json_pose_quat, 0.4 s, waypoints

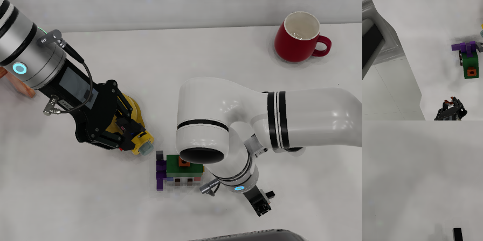R 259 -134 76, -5 -33 -94, -94 -32 16, 29. L 317 66 286, -31 -54 -78, 93 -35 -13, 22. Camera 98 21 775, 43 -5 -90, -12 -99 0
{"right": {"position": [0.259, -0.134, 0.076], "rotation": [0.150, 0.807, -0.566, 0.076], "gripper": 0.029}, "left": {"position": [0.317, 0.066, 0.286], "rotation": [0.137, 0.763, 0.555, -0.303], "gripper": 0.022}}

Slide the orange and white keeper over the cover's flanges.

{"right": {"position": [0.267, -0.096, 0.098], "rotation": [0.076, 0.912, -0.404, 0.009], "gripper": 0.019}}
